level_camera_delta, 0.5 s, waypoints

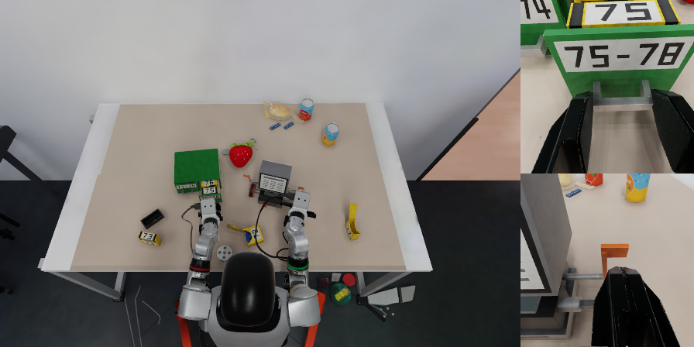R 165 984 492, 23 33 92, 97 0 -24, 0. L -164 1075 497, -11 44 89, 99 1 12, 40. Camera 1107, 2 86 51, 100 -2 0

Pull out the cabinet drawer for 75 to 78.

R500500500500500500501 L508503446499500500497
